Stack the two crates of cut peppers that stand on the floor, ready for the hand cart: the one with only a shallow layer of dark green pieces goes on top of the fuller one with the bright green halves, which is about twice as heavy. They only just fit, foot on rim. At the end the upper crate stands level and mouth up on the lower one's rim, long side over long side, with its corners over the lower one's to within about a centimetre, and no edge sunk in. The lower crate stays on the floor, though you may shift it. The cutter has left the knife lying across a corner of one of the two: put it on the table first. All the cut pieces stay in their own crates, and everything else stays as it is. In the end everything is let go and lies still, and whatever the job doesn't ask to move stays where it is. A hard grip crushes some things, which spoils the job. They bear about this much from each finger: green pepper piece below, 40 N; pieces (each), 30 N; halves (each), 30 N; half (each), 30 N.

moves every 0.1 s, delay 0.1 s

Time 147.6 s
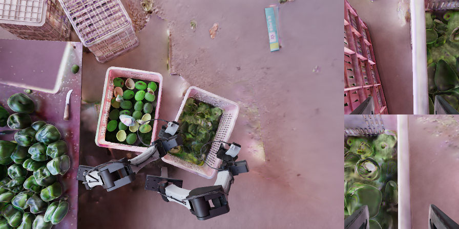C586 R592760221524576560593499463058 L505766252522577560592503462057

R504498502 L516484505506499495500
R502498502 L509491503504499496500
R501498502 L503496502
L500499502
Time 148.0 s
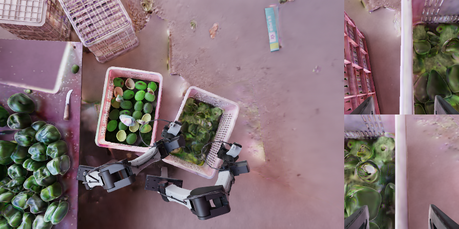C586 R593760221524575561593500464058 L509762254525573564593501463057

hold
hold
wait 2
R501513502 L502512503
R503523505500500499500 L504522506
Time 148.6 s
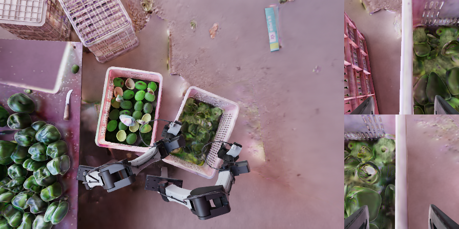C586 R593760222524575562593500464058 L510762254525572565593500464057

R503523505 L504522506
R503520507 L504520508500501499500
R506514508 L506513509
R506513509 L508510511501501497500
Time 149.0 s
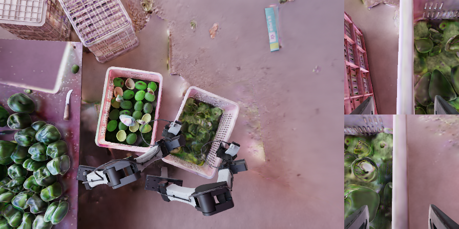C586 R594768222523575562593500464058 L510770254524573564593501464057

R504513509 L507510511
R502508509 L504507510
R503506509 L502505510
R503505509 L502505510
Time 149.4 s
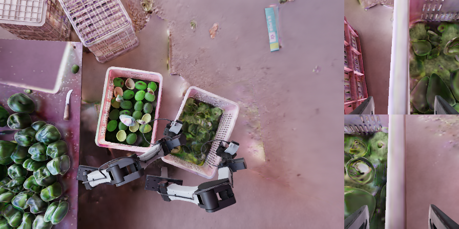C586 R595772223524574562594499465058 L512773256525571565593500464057

R503507509 L502506510
R501508508 L502507509
R501509508 L501508509
R500506506 L502506507
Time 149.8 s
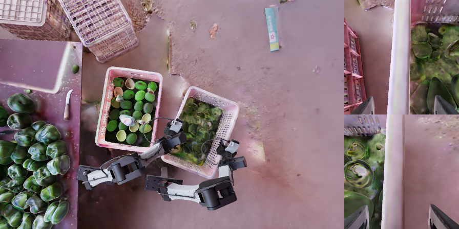C586 R596773225524574563594499465058 L513775258525571566594499465057

R500504505 L501503506
R500502503 L501502504
R500502502 L501501503
R500502502 L501501503
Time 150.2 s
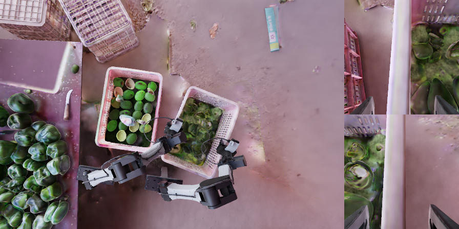C586 R596774226524574563594499465058 L513776259525571566594499465057

R499502502 L500501503
R500502501 L500502503
R500502500 L500502501
hold
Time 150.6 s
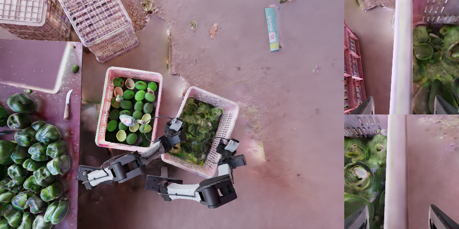C586 R596774227524574563594499465058 L513776260525571565593500464057

L502501498
hold
hold
hold
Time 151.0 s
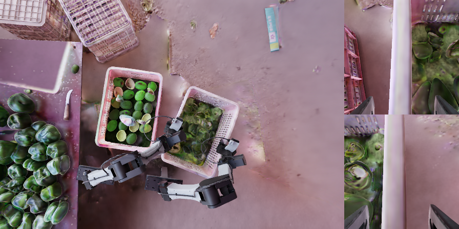C586 R596775227525575562593499464058 L513776260526572565593499463057

hold
R499500500501499500460 L500499500500500500460
R499500500501499500460 L500499500500500500460
R499500500501499500462 L500500500500500500462
R499500500501499500482 L500500500500500500482
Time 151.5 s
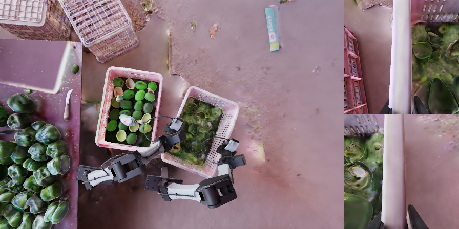C586 R597775226525575562593498463017 L513776260526572565593500463016

R498500501501499500485 L501499499500500499485
R498500501501499500485 L501499499500500499485
R498500501501499500485 L501499500500500499485
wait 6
R500492505504499499490 L502492505503500498490
R502484510507499498490 L504484510506500497490
R501474508505500499490 L504473507505500498490
R500463506504499499490 L503463505504500498490
R499455503502499499490 L502455502502500499490
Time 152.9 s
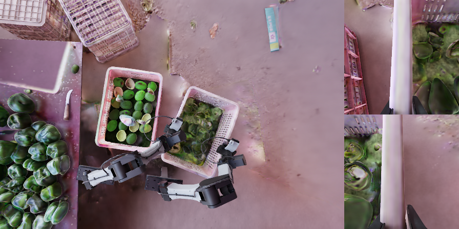C586 R597775226526574562593499463017 L513776260526572565593499463016

R498447500500499500490 L501446499500500500490
R499448501 L501447499
R503448504502498497490 L502447502
R506449507504498496490 L505449503504500497490
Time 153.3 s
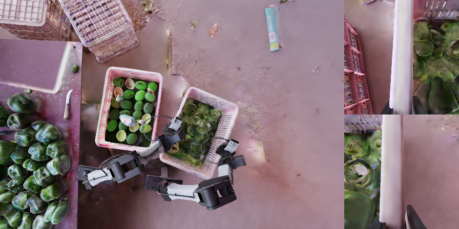C586 R594774225522578559593502463016 L511776259524575562593500463016

R507451508505499495490 L506450505505500497490
R508450509505499495490 L506450505506500497490
R508450509505499495490 L506450505506500497490
R508452509505499495490 L507451506506499497490
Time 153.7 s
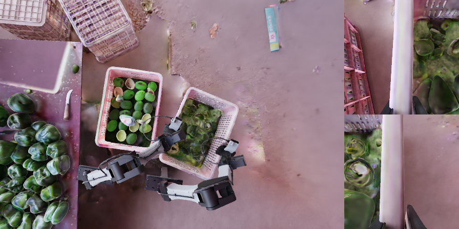C586 R594773224522579557593502463016 L511775258524577560593500463016

R509454511507499495490 L508454508507499496490
R511458513508499494490 L510458510508499495490
R513461515509499493490 L512463512510500495490
R515464516509499492490 L514468513510500494490
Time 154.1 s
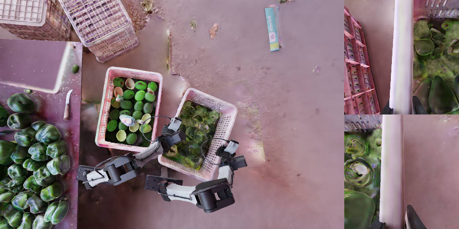C586 R592770222520581555593503463016 L509771257521579558593502463016

R515469515509499492490 L514473513510500494490
R514476514508499493490 L512479512509500495490
R512484512507499494490 L510485509507500496490
R510491509505499495490 L508490507505500497490
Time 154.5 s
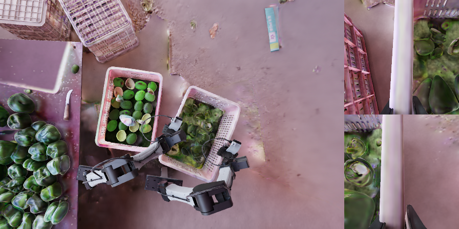C586 R594764224522578559593502463016 L511765259524575561593500463016

R508494506503499496490 L507494504503500497490
R507496504501499496490 L505496502
R506497503501499497490 L505498501
R506497503500499497490 L504498500
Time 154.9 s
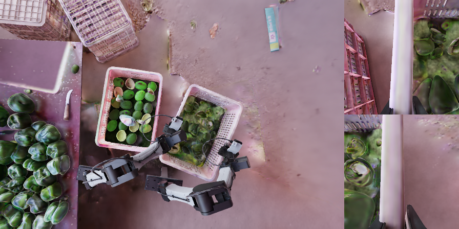C586 R594763225523576561593502463016 L512764260525573564593501463016

R506498503500499497490 L504498500
R506483503500499497490 L504484501
R505469503500499497490 L503470501
R504447502 L502447501
R503429501 L500428500
R501418501 L499416500
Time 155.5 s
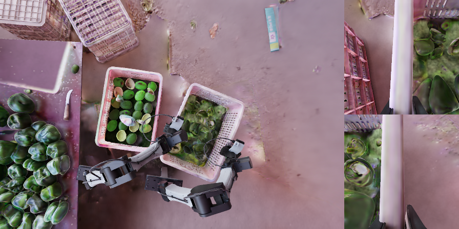C586 R596755226524575562593501463016 L513757260525572564593500463016

R500417502 L498414500
R498421501 L495417499
R496427500 L493421498498500502490
R494431498496499501490 L490424496496500502490
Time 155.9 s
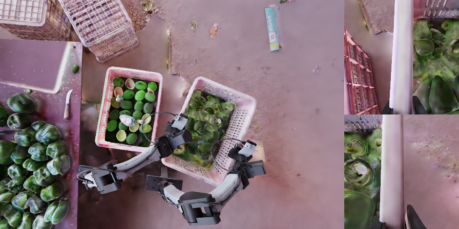C586 R598725228526572564593500463016 L516728263527569567593499463016

R493431497495499501490 L489425495495500503490
R486430499495499501490 L482426496495499502490
R480429500495499500490 L477427498496500501490
R471443504496500498490 L467445502496499500490
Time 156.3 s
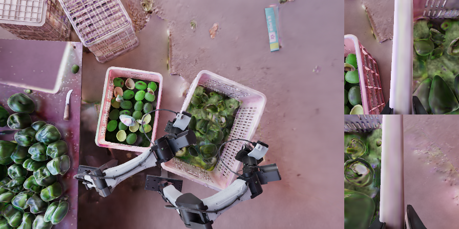C586 R597705229523573564593502464016 L514706263525570567593501464016

R463459506495500498490 L459461504495499500490
R457479507494499499490 L453481504494499500490
R455491507493499499490 L450493503494499500490
R456499506493499498490 L452503502494499499490
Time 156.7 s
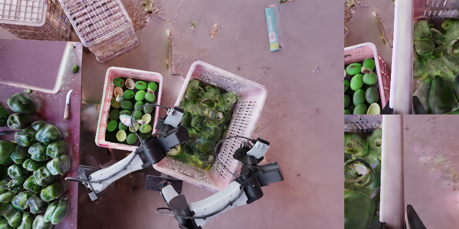C586 R586691234522572566594503466016 L502691266523569568594502466016

R460506504494500498490 L457510503494500499490
R465508505494501497490 L463514506495501499490
R469508506495501496490 L467515508495502497490
R472506509496501495490 L469515510497501496490
